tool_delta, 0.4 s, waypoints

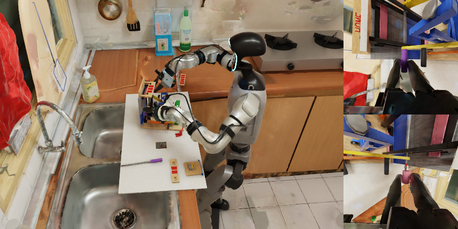R -86 799 1156, -68 71 -17, -73 -68 9, 16. L -103 803 985, -69 43 59, 50 87 -5, 12. Camera 919, 0 64 77, 100 0 0

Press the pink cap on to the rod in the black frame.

R504499501500500500484 L500500500500500500488
